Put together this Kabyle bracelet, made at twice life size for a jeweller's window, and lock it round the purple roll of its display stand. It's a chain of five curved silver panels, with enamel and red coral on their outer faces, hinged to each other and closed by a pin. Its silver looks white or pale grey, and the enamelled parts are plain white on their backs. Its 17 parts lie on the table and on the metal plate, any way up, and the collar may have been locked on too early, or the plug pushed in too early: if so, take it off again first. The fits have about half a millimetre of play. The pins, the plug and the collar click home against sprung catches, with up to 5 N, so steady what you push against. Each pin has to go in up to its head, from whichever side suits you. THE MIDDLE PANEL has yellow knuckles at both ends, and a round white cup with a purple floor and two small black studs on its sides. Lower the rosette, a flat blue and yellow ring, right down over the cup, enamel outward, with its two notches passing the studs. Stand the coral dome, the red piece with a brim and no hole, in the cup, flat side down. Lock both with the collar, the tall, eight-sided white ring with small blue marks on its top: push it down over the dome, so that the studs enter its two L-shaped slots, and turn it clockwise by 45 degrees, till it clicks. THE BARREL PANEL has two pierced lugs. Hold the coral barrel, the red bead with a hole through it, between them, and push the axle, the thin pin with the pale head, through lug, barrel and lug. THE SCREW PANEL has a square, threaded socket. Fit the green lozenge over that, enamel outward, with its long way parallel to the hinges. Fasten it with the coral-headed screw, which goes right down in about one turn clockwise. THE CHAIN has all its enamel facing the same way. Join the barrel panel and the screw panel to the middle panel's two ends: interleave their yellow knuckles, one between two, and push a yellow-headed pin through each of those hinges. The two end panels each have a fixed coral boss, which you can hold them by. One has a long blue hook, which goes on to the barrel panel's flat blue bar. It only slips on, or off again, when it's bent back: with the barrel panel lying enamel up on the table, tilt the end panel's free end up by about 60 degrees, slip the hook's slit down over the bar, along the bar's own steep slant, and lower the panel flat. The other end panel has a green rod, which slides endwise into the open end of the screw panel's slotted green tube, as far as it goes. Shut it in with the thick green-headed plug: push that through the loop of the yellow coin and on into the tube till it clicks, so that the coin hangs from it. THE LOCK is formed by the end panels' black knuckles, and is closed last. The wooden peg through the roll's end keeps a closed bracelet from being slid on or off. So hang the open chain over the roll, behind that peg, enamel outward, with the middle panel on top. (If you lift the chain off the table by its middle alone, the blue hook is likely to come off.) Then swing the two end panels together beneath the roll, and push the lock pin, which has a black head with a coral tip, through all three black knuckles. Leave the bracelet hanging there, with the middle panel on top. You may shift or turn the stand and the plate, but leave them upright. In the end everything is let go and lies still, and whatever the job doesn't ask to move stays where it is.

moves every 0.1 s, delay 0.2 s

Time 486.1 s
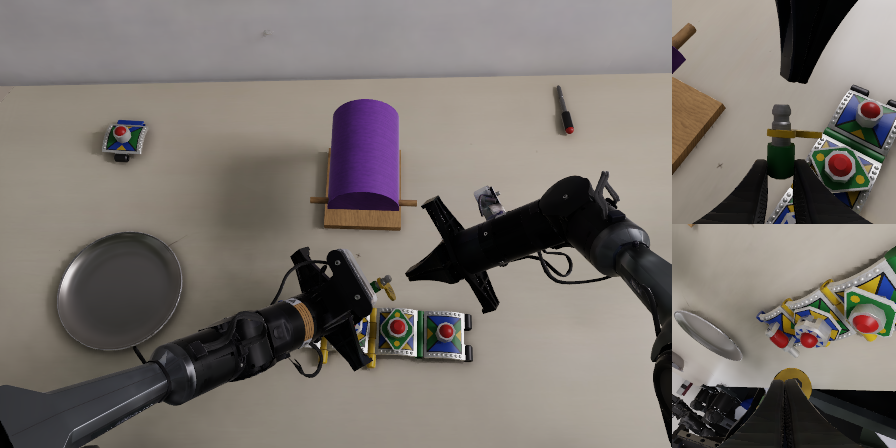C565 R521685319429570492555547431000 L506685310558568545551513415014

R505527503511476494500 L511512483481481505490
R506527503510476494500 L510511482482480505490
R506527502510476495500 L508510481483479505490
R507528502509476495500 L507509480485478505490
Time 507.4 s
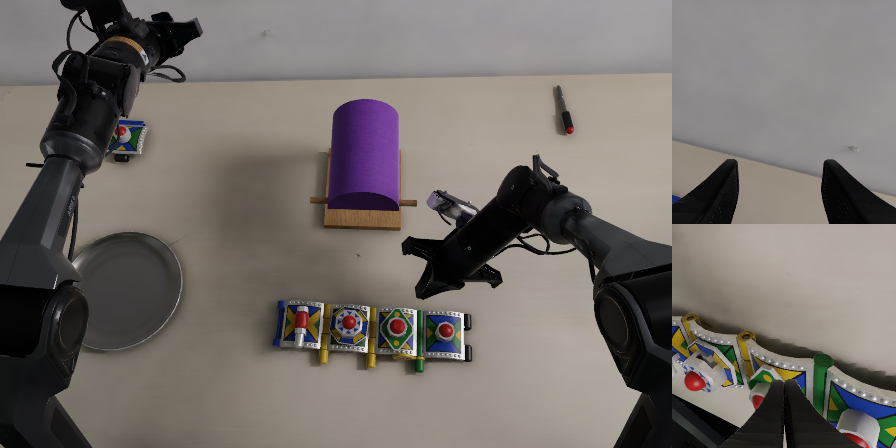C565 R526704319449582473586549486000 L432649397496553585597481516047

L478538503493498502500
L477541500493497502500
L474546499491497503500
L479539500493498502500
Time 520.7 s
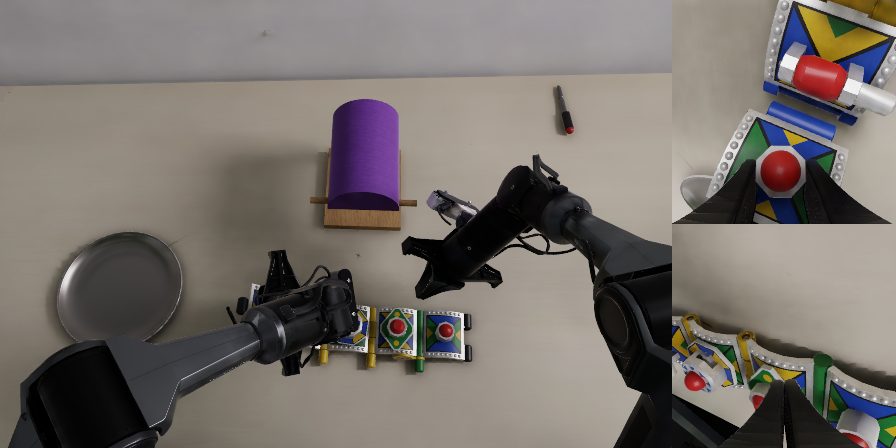C565 R526704319449582473586549486000 L469701309461589526511532406026

L502504502
L501504502
L501505502
L502504501
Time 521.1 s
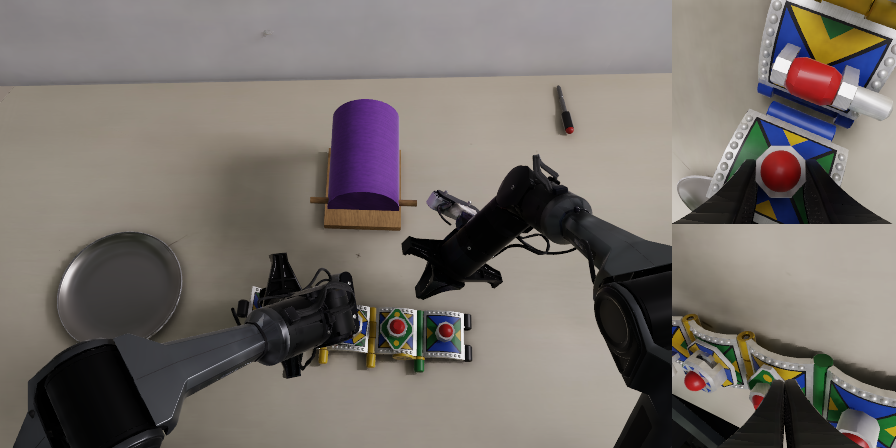C565 R526704319449582473586549486000 L469702309460588525511532406026

L503503501
L504502501
L505501501
L504502501
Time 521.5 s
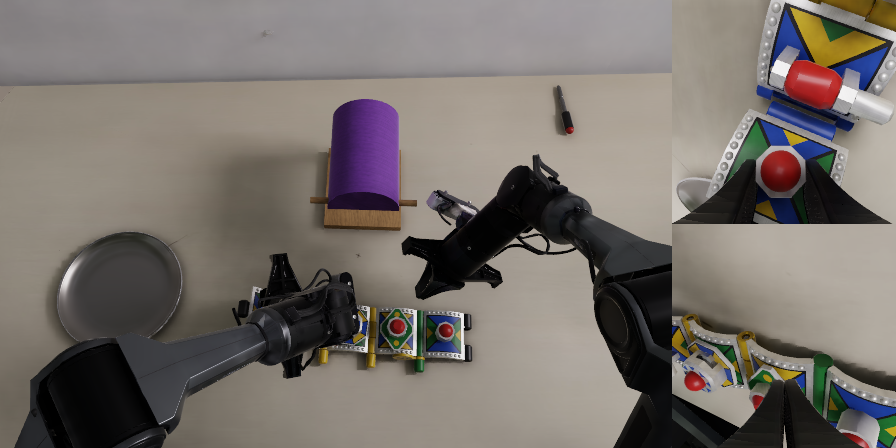C565 R526704319449582473586549486000 L469702309460588526511532406026

L503503501
L503503501
L502503501
L504503501
L505503501
L506506501
L507508501
L508509501
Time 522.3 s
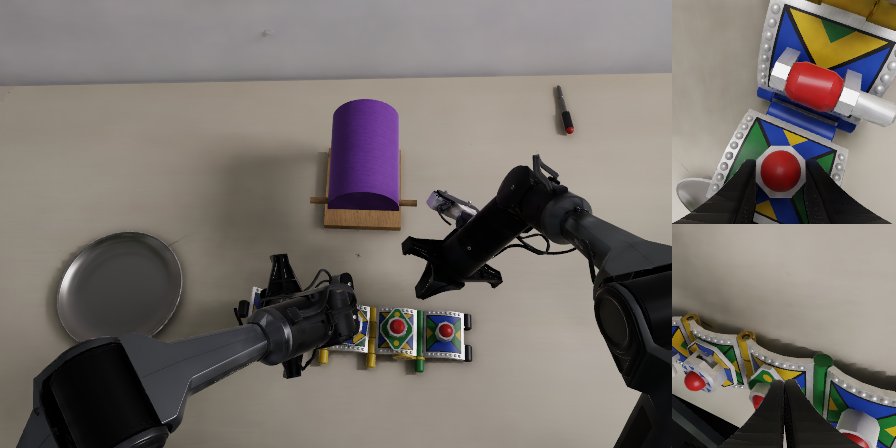C565 R526704319449582473586549486000 L469703309460588525511532406026

L509510501
L509508501500501497490
L509505501501501497490
L508503501501501497490
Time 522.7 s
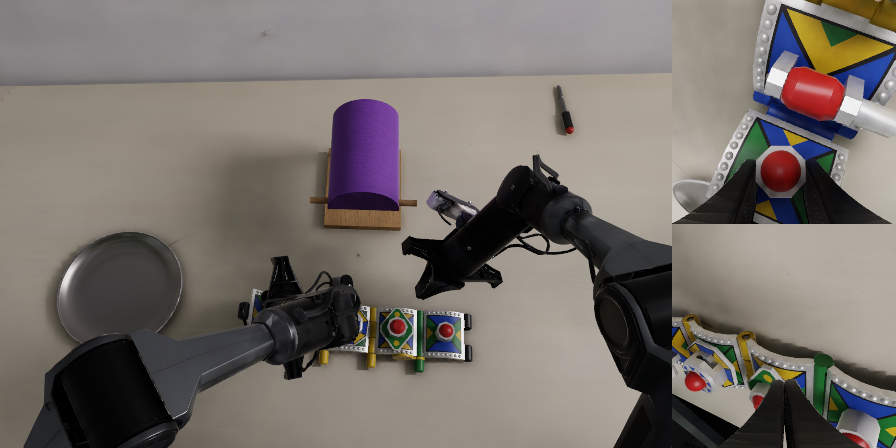C565 R526704319449582473586549486000 L469705308458587525511532406026

L508503501501501496490
L508502501500501496490
L508502501500501496490
L507502501500501497490
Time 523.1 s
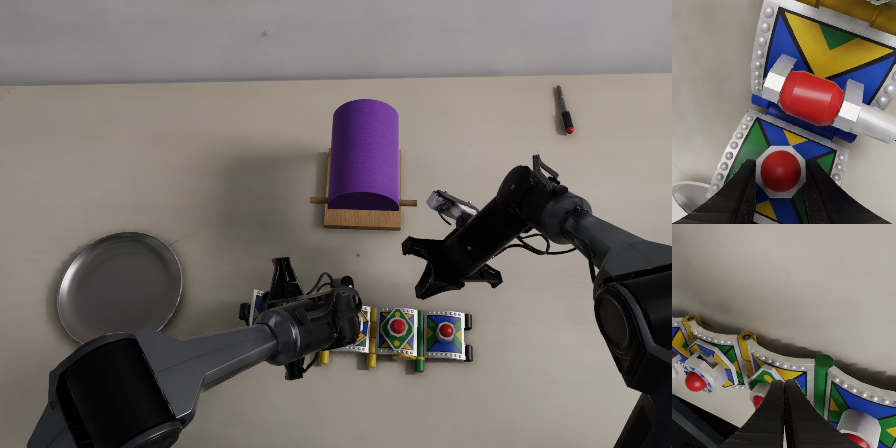C565 R526704319449582473586549486000 L469705309458587525511532406026

L507502501
L506502501
L506502501
L504498500
L503494500
L502490500501500498490
L500486500
L498483499
L496482498500498499490
L496485499
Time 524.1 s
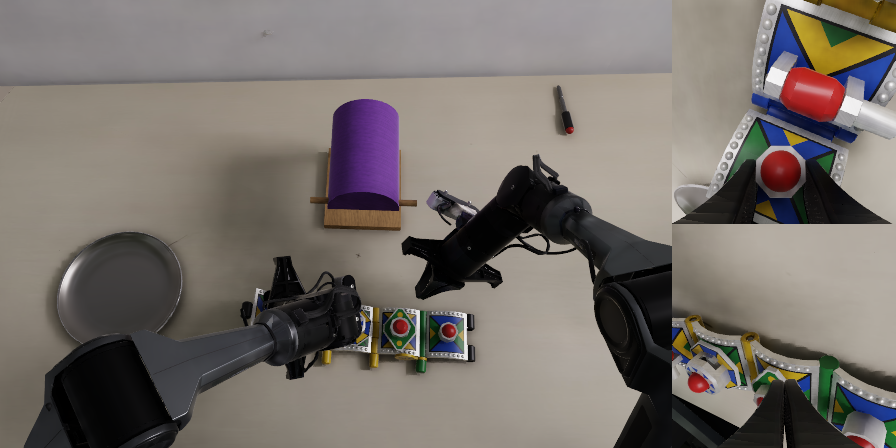C565 R526704319449582473586549486000 L470704309461588526511533406026

L496488499
L495490499
L495491499
L495491500
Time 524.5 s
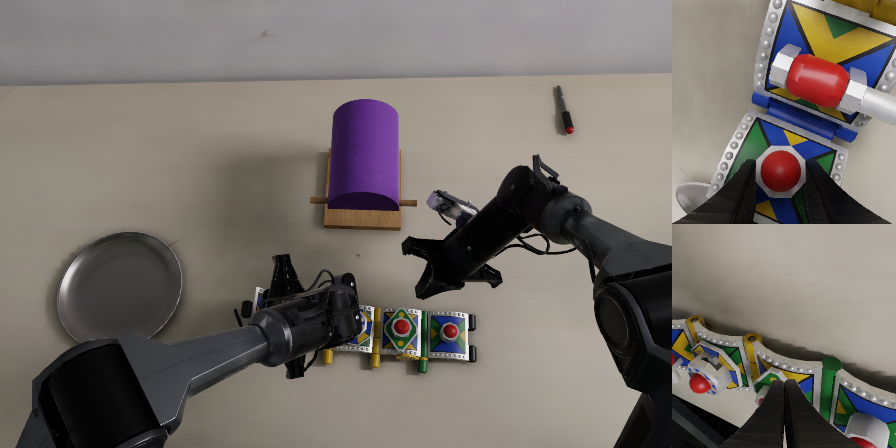C565 R526704319449582473586549486000 L470703309462589526511533406026

L495491500
L496492500
L497495500
L496498500
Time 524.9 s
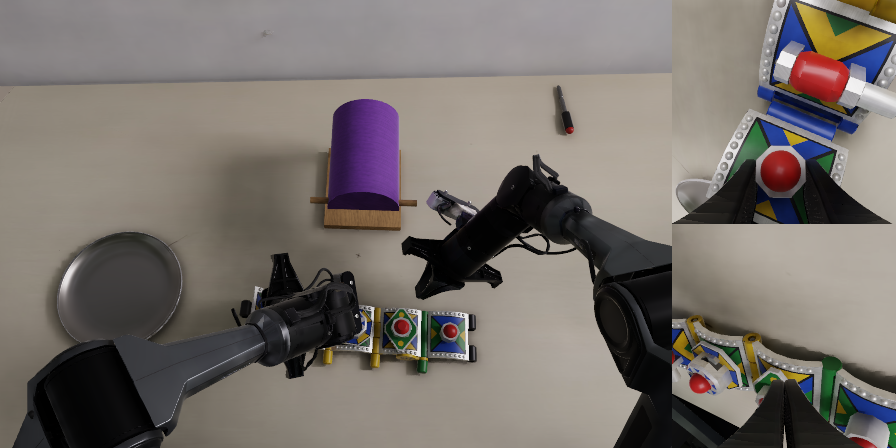C565 R526704319449582473586549486000 L470701308462589526513532406026

L497500499
L498500499
hold
hold
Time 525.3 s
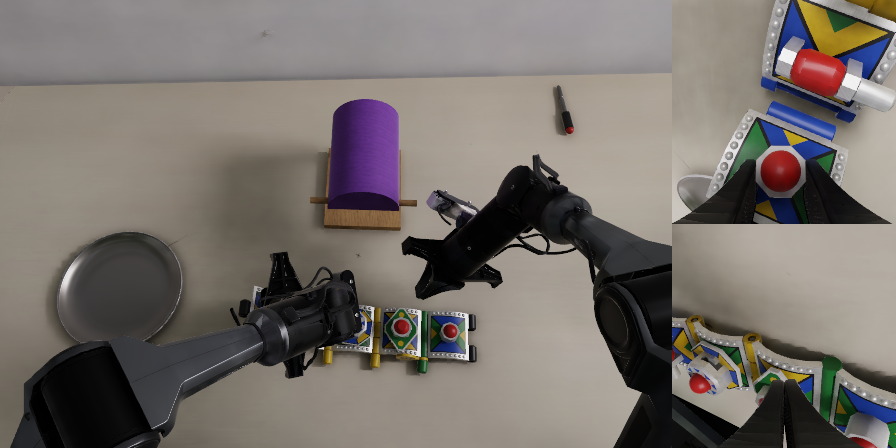C565 R526704319449582473586549486000 L470700308461589525512532406026

hold
L501502501
L503504502
L504505503500501500490
L505506504
L505506502
L504506501
L504506500
L503506500
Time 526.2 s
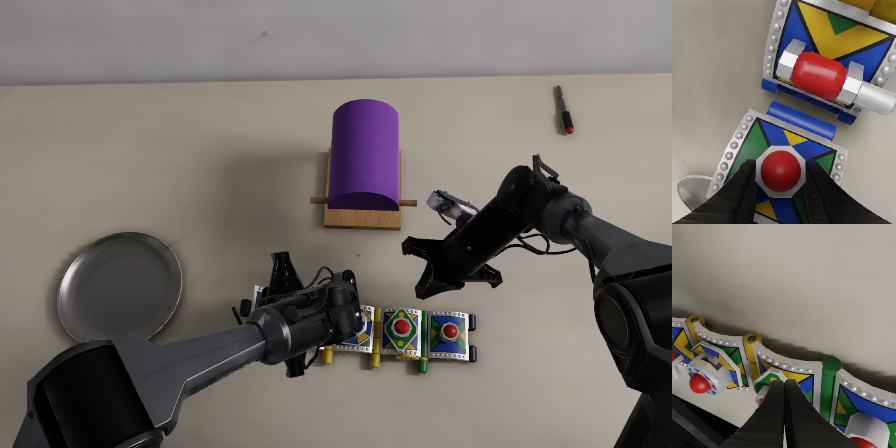C565 R526704319449582473586549486000 L470701308461589525512532406026

L504506500
L505506500
L505506501
L506506502
L505506502
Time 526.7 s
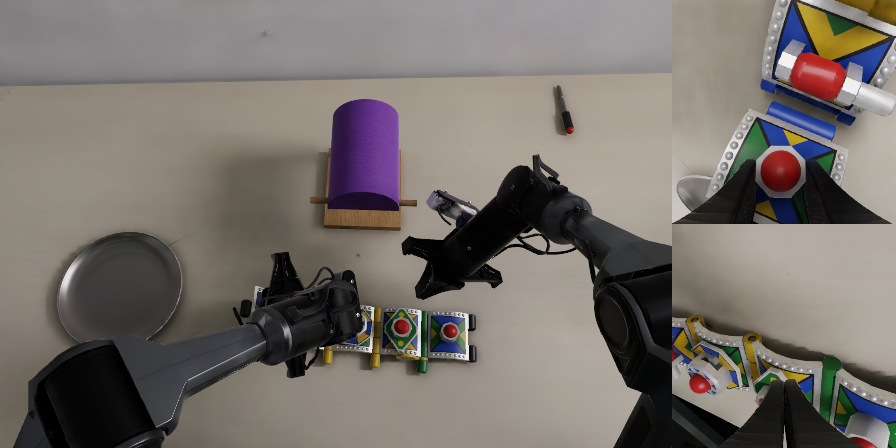C565 R526704319449582473586549486000 L470701308461589525513532406026

L503506502
L502507501
L501507501
L502507501
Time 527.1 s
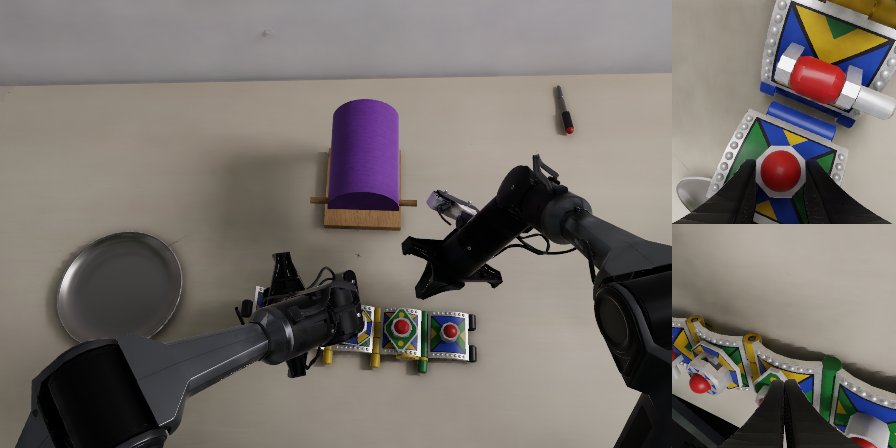C565 R526704319449582473586549486000 L471701309461589525513532406026

L502506501
L503506501
L504506500
L503507500
L502507501
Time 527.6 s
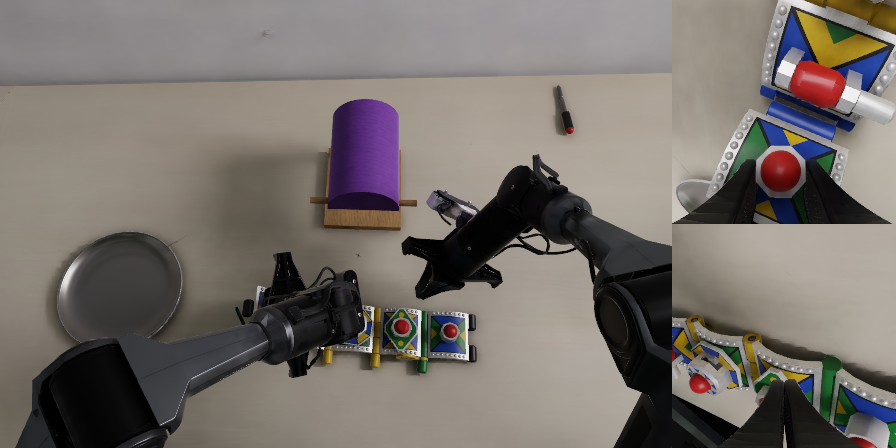C565 R526704319449582473586549486000 L471702309461589525513532406026

L503509501
L504511501
L505513501
L506514500
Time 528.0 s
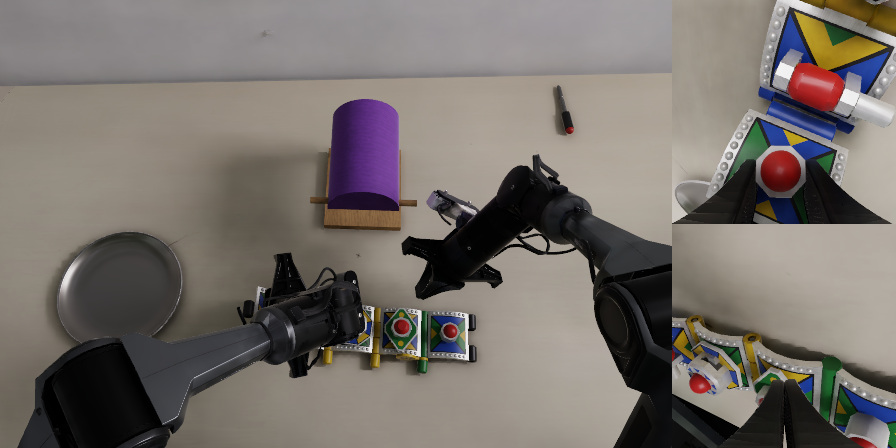C565 R526704319449582473586549486000 L471703309461589525513532406026

L506511500
L505510501
L503509501
L503507501
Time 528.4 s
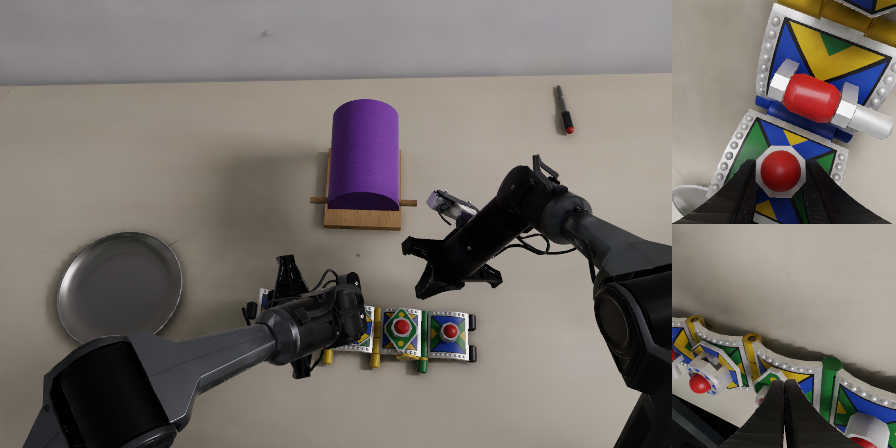C565 R526704319449582473586549486000 L472704308461589525513532406026

L502506501
L502506501
L502504501
L501502500
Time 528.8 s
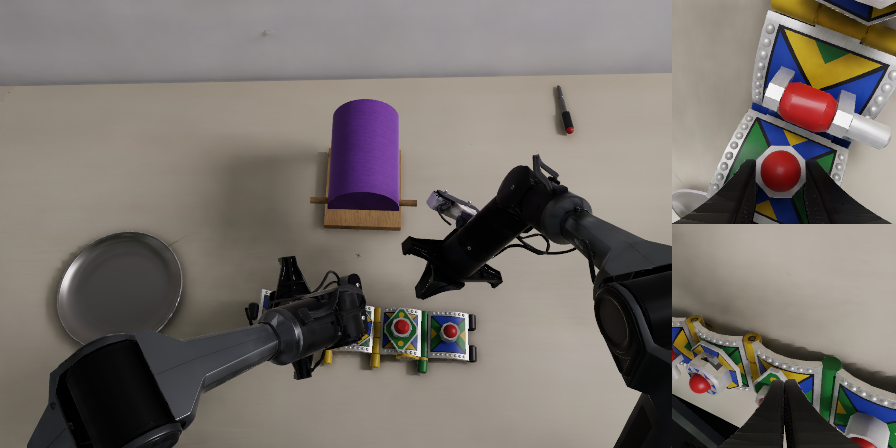C565 R526704319449582473586549486000 L473705309462589525513532406026

hold
hold
hold
hold
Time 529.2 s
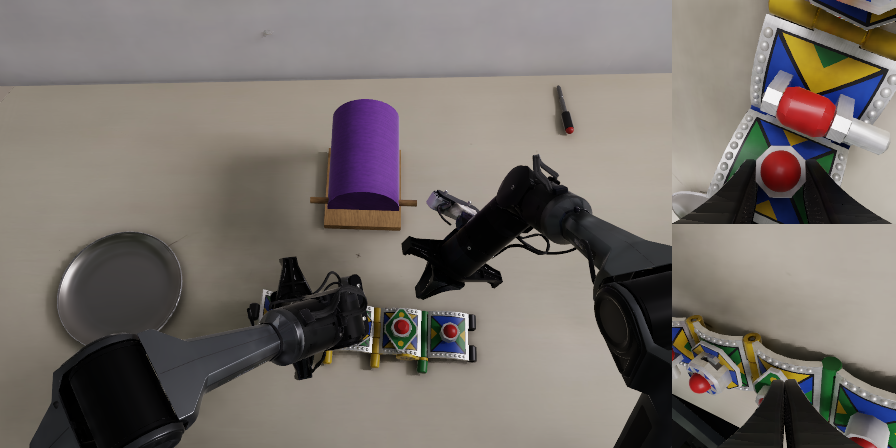C565 R526704319449582473586549486000 L473705309461589526512532406026

hold
L496501500499499494508
L492501500498498488500
L489502499496497481500
L487503499495496478500
L486505499494496477500
L485507498494497476500
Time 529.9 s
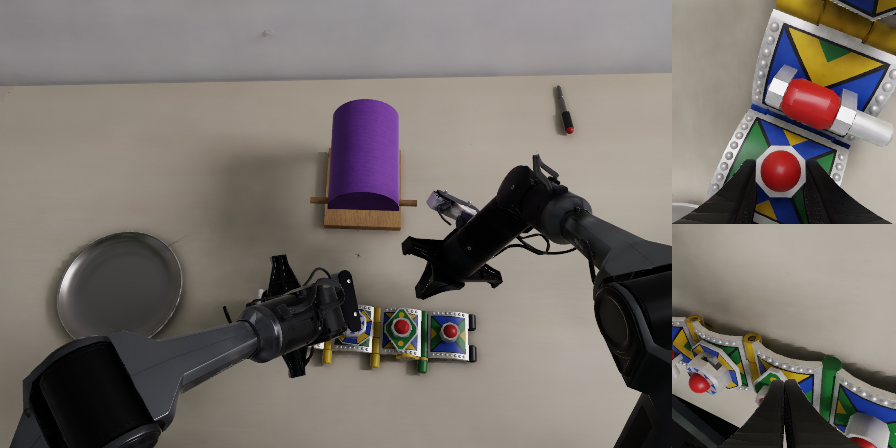C565 R526704319449582473586549486000 L471706309476594523519528406026

L489506497495498484500
L490507497495498485500
L493507497495498486500
L494507496495499485500
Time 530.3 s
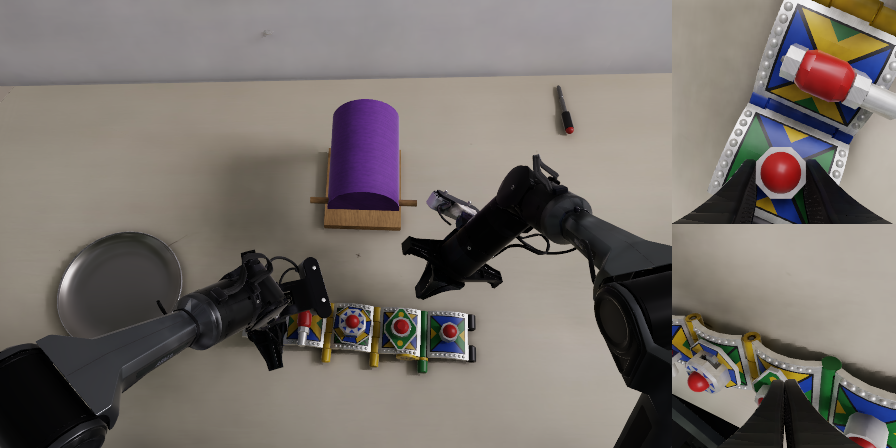C565 R526704319449582473586549486000 L467707310494598517526518405026

L494507495495499485500
L495507495496499484500
L495507495496499484500
L497505495497499488500
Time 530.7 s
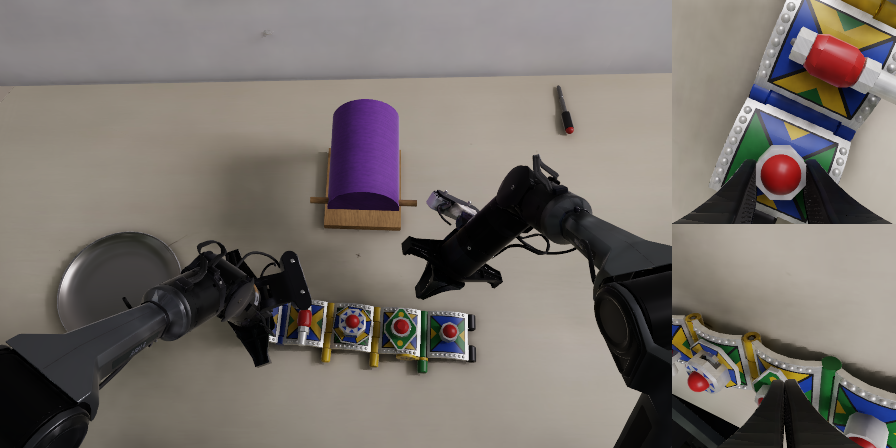C565 R526704319449582473586549486000 L464709310510599512530508405026

L499503495498500493500
L500502494498500497500
L500501495
L500501495
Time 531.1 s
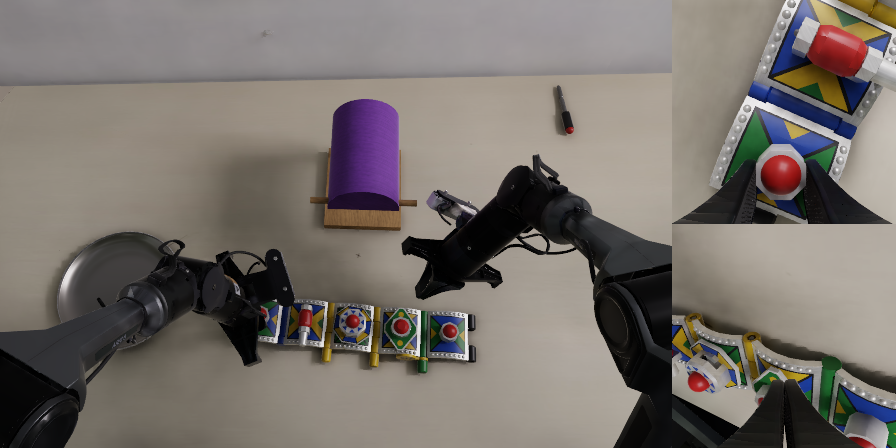C565 R526704319449582473586549486000 L464710310520597510529504405026

L500501495
L500501495
L500501496
L499501496
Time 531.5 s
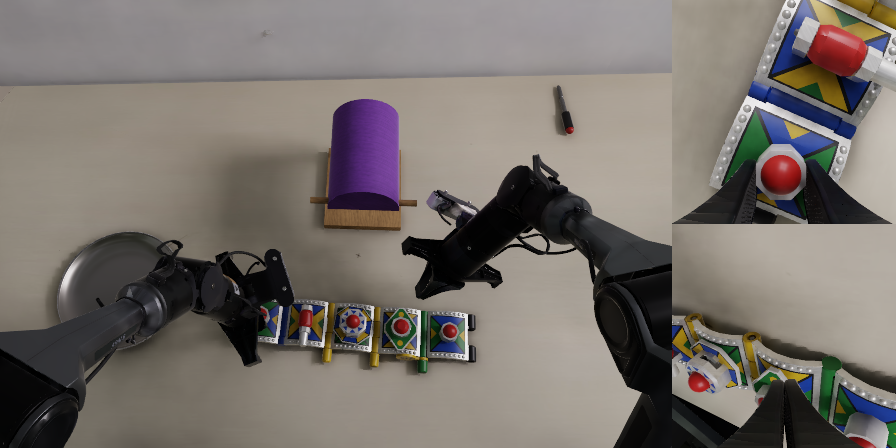C565 R526704319449582473586549486000 L464710310521597510531503405026

L500500496
L500500497500500500522
L500500498500500500522
L500499501501500500512
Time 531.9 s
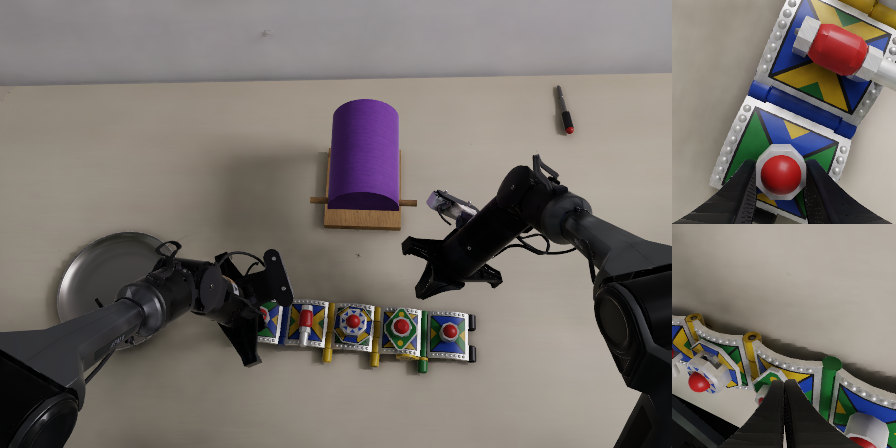C565 R526704319449582473586549486000 L464710309521597509531502405035

L501497504
L498484503
L495470501
L492460499
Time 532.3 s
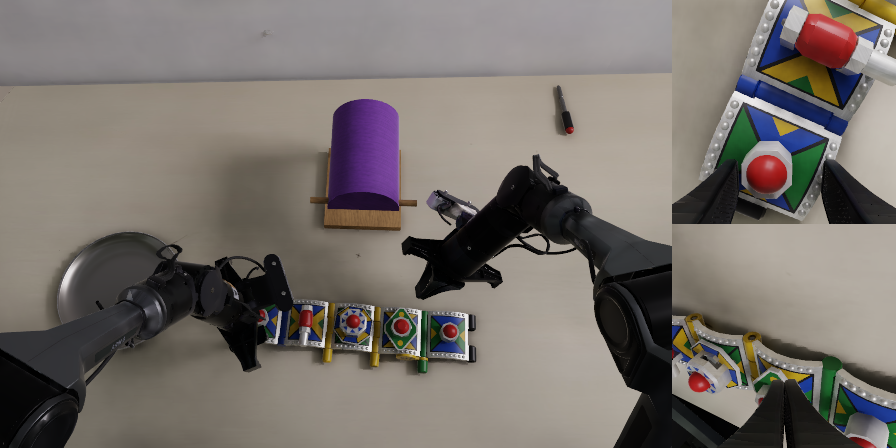C565 R526704319449582473586549486000 L464710308521597509531502405047

L491456500
L493470502
L495483504
L497493504
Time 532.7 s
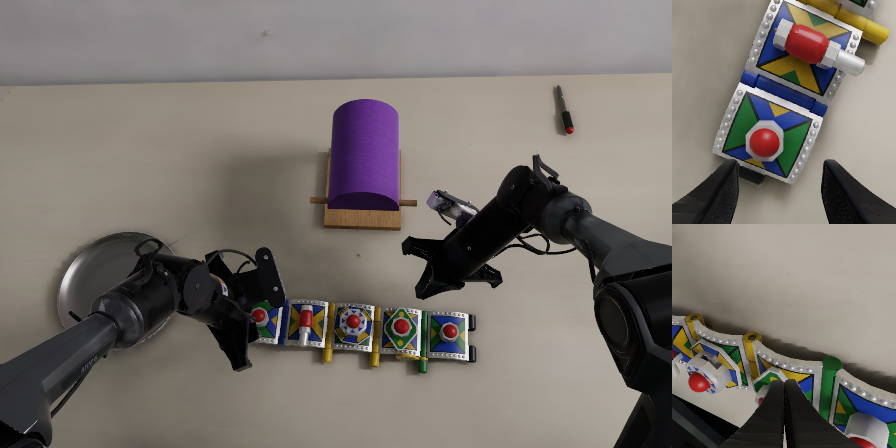C565 R526704319449582473586549486000 L462699306521597508530501405047

L498495506
L498495507
L498495507
L499495506
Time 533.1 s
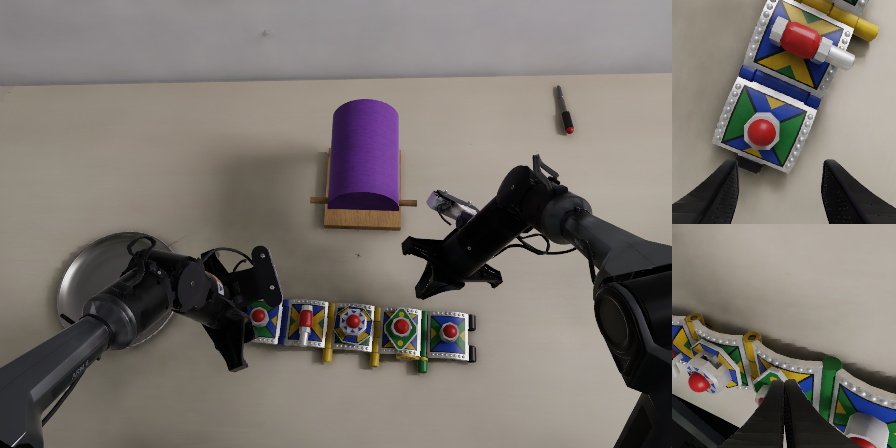C565 R526704319449582473586549486000 L462698306521598507530501405047

L500497504
L500499502
hold
hold
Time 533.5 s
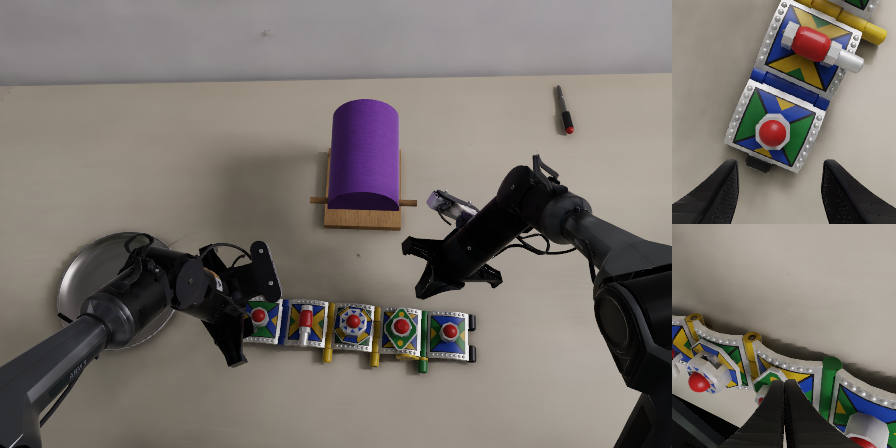C565 R526704319449582473586549486000 L461697307521597509530503405047

R507492489501499498540 L500501498498494501500
R514484479502499496540 L500502496497487502500
R515484477501499496535 L500503496497486502500
R518486472501498494515 L501503495497484503500
R521487467501498493500 L501504494496483504500
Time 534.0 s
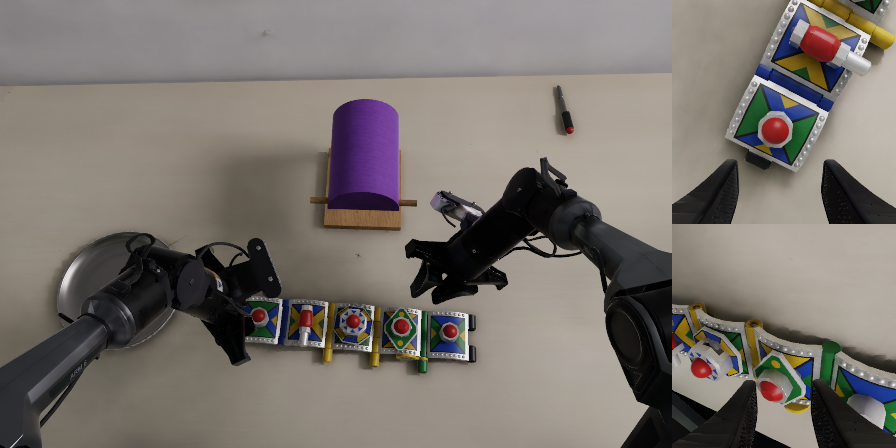C565 R528699315451584476587548489042 L461697307518598510541502409047

R518490472500498494500 L501503494497486503500
R518491471501498492500 L500504494497484503500
R519491468503497491500 L501504494498482504500
R520492466506496488500 L501504494498478504500
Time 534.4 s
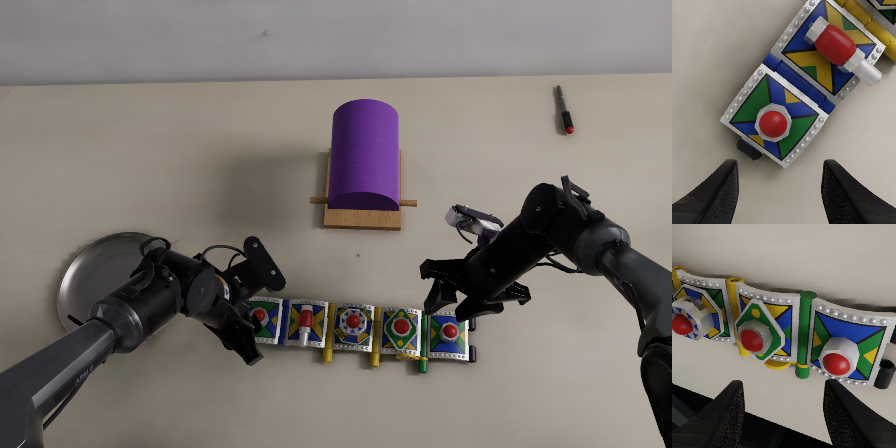C565 R533695307457587477590543492045 L461698306513599510555501417047

R519494466508494486500 L500505494499477504500
R517497471509494486500 L500505495500477504500
R516499476510494486500 L500505495500477504500
R514500480511495486500 L500505495501477503500
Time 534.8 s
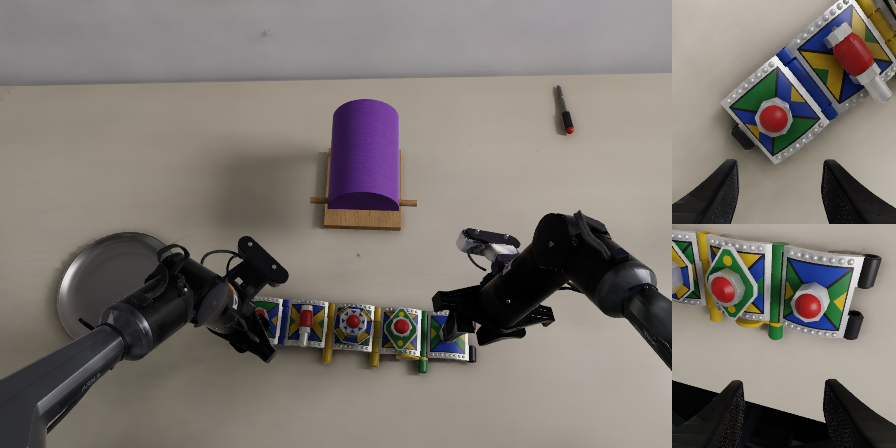C565 R539690296470594482595531500045 L462698305507599513575503434047

R513500482512495486500 L500505496501476503500
R512500485513495488500 L500505496502476503500
R512500488514495489500 L500505496503477503500
R510499494516495492500 L500505497504477502500
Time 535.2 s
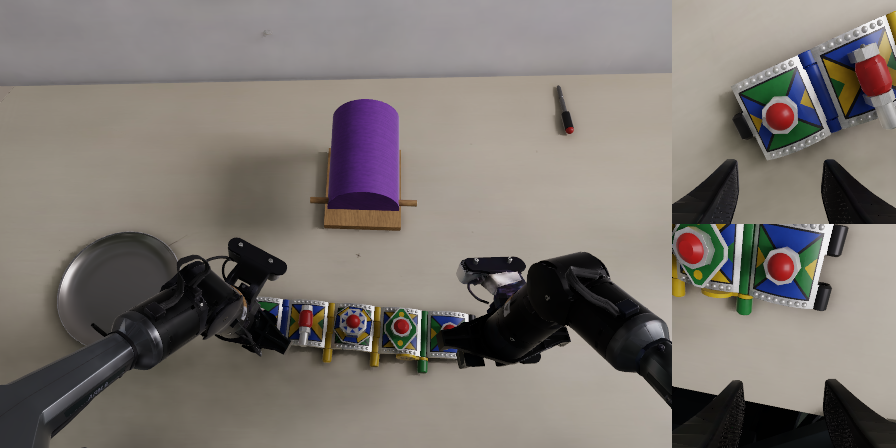C565 R543689289485599492598516510045 L463698305501598517590507456047

R509498499517495495500 L501504498504477502500
R506498503518495497500 L501505498504477501500
R504499505518495497500 L501504498505477501500
R499502511518495497500 L502503499506478500500
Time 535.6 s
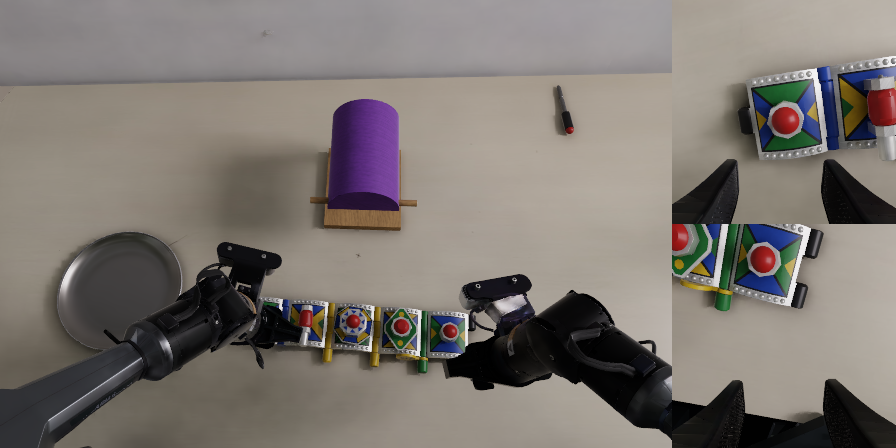C565 R546688287492599509598506518045 L464697305495597523598509482047

R495505516518495498500 L503503499507478499500
R490510521517495499500 L503503500507479498500
R487513523514495500500 L503503500507480498500
R488512518510496500500 L502503499505486499500
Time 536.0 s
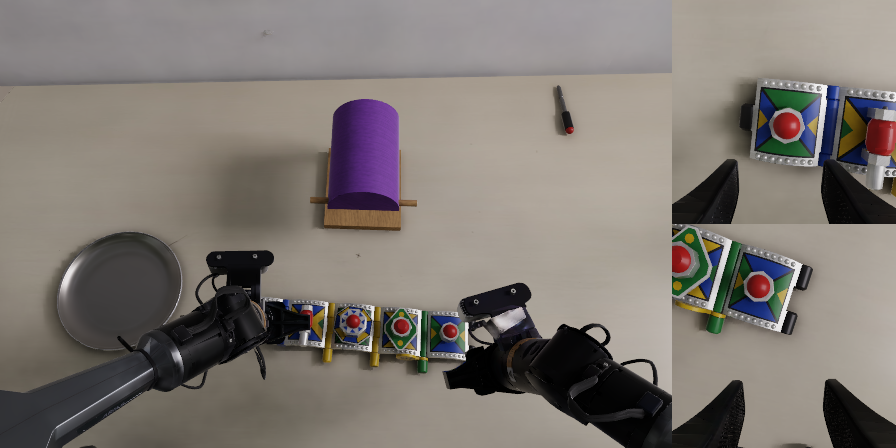C565 R545689291494596527597499524045 L465697305492595530600506508047

R489513514506497500500 L501504498503490500500
R490513510503497500500 L500505498502493500500
R490513509502497500500 L500505498501494501500
R491512507501497500500 L500505498501495501500
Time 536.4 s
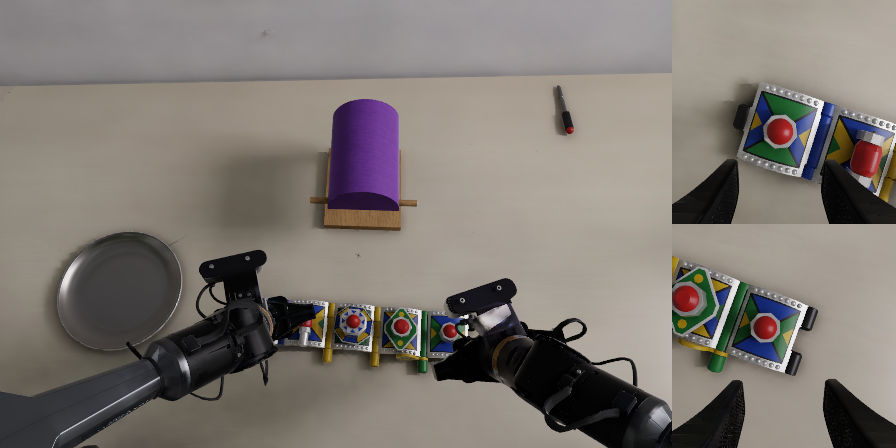C565 R542692297493593536597497526045 L467696306491593534597502522047

R493511506 L499505498501496501500
R494510505 L499504498501496501500
R494510505501498500500 L499504498501497501500
R494509505 L499505498501497501500
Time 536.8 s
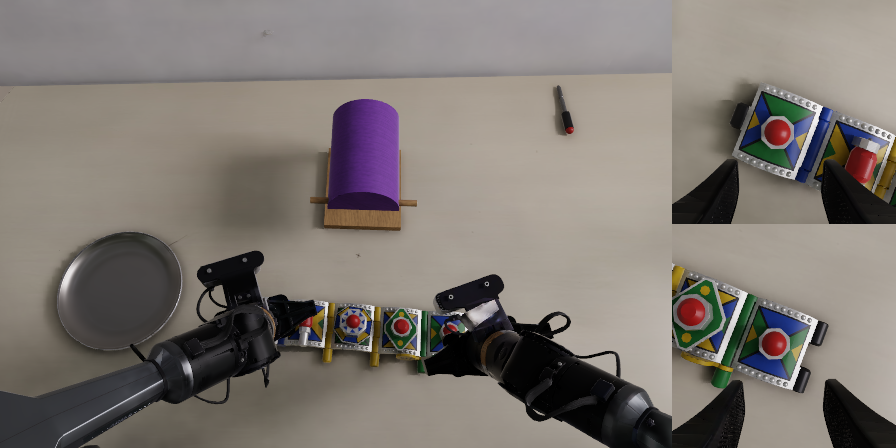C565 R539694299492593536596497528045 L467696306490593536596499529047

R495508504 L499505498
R497507502 L499505497
R498505501 L498506497
R499505500 L498506497499500503500
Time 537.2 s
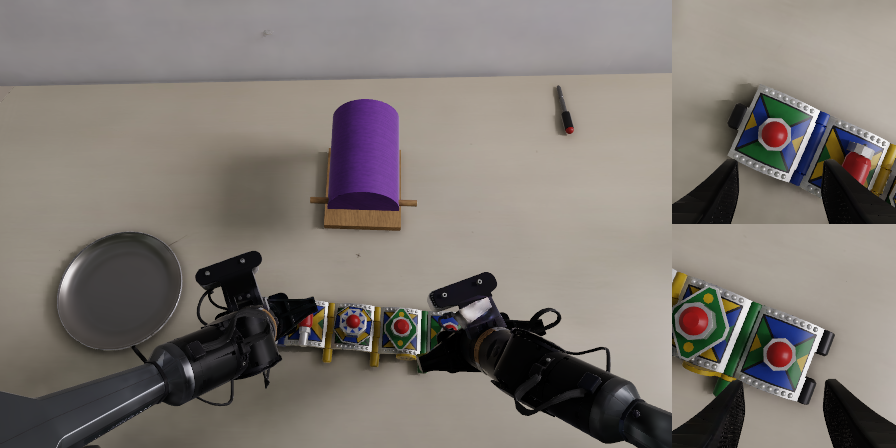C565 R538695300492592537596497528045 L467695307490592537595497532047

R499504500 L498505497
R499504500 L498504498
R499504500 L498502499
R499504499 L498501499
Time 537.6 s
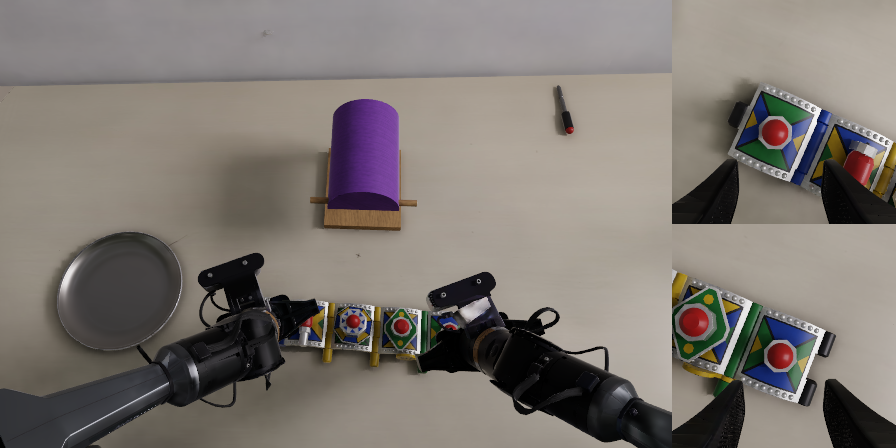C565 R538696300492592537596497529045 L467697306488592537595499532047

R500503499 L498501499
R500502499
hold
hold
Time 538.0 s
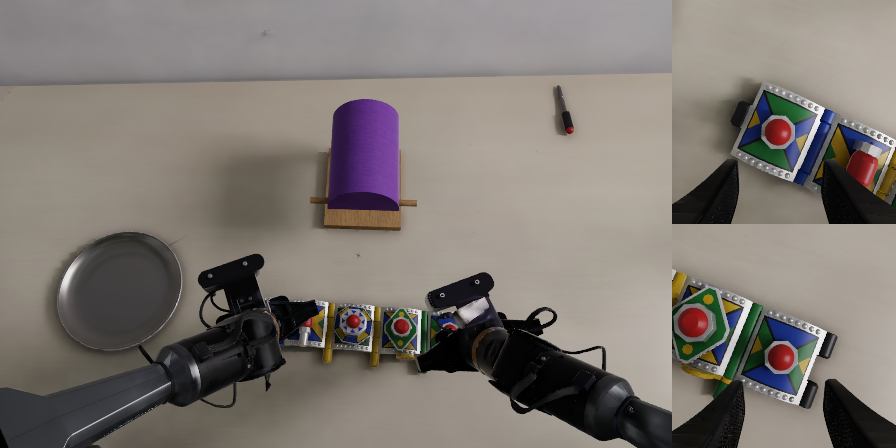C565 R538696301492592537596497529045 L467697306488592537595500532047

hold
R499511504 L498511505
R497520507500499501500 L497520508500501500500
R496524509 L497524511
R497521510 L500522511
R498517509 L501517510
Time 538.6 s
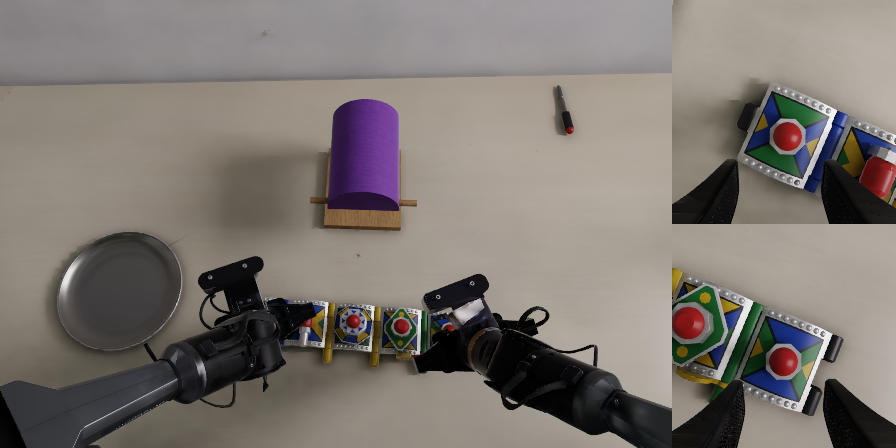C565 R537702302491593537595497530045 L465702307485592536595503531047

R499513507 L501514508
R500510506500501501500 L501511507501501499500
R500509505 L501510506
R500506504 L501507505
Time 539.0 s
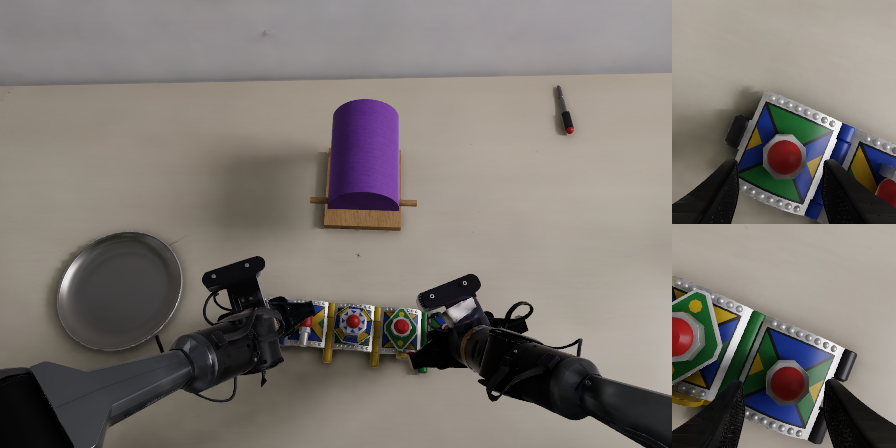C565 R536707304490592537595498531045 L465707309486592536595502530047

R500506504 L501507505
R501507504 L501507505
R501508505 L501508505
R502505504 L501505504
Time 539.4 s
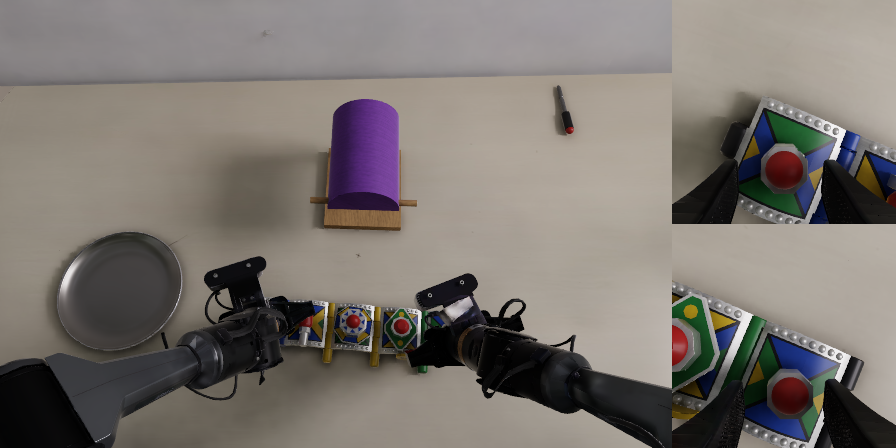C565 R535709305490592537595498531045 L465710310486592537595502530047

R502502503 L502503502
R502500502 L502501502
R502500501 L502501501
R502500501500502500460 L502501501500500498460
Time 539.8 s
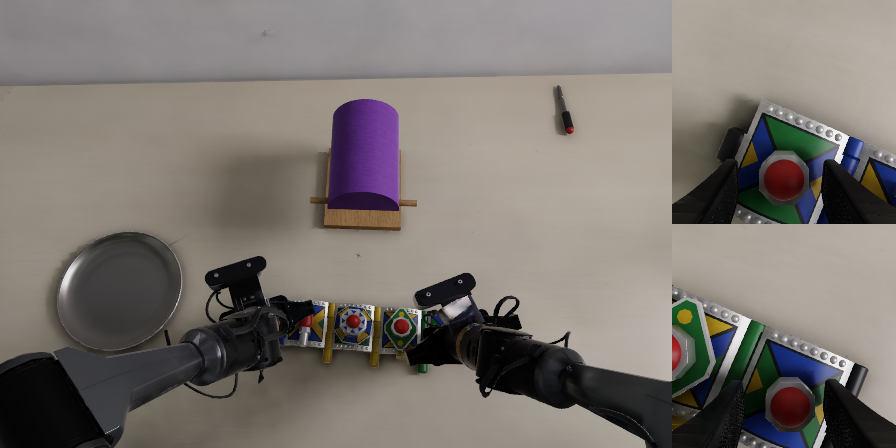C565 R535711306490592537595498531045 L464711311486592537595502530047

R502500501500501500460 L502501501500500498460
R502500501500501500469 L501500501500500499467
R500500500500500500475 L501500501500500499474
R500500500500500500475 L500500501500500500474
